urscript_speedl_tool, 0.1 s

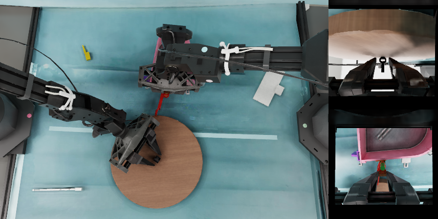R 39 748 270, -1 100 4, 100 2 -7, 17. L 4 782 90, 60 69 -40, 54 1 84, 29. Camera 815, 4 96 27, 100 -4 0

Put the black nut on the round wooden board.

speedl(in_tool([0.000, 0.000, 0.000, 0.00, 0.00, 0.00]), a=5) # right
rq_move(255) # right
speedl(in_tool([0.004, -0.003, -0.052, 0.00, 0.00, 0.00]), a=5) # left
rq_move(141) # left
